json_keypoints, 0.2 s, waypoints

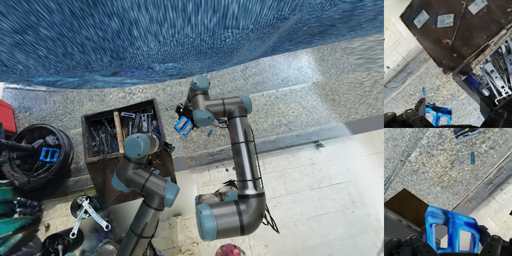R 468 -304 336, -12 32 -94, -93 -36 0, 80. L 435 -156 422, 13 -22 -97, 88 48 1, 87. Camera 220 -188 1347, 21 -12 -97, -53 -85 -1
{"right": {"points": [483.3, -342.0, 449.1, 515.4, -285.7, 336.3, 421.6, -321.7, 336.4]}, "left": {"points": [419.7, -129.1, 537.9, 482.4, -130.1, 422.4, 388.1, -181.6, 421.6]}}

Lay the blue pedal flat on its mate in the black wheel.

{"right": {"points": [483.2, -342.0, 449.2, 496.7, -292.8, 336.5, 440.1, -314.5, 336.5]}, "left": {"points": [432.3, -210.9, 525.8, 492.7, -216.7, 409.1, 392.8, -256.4, 408.9]}}
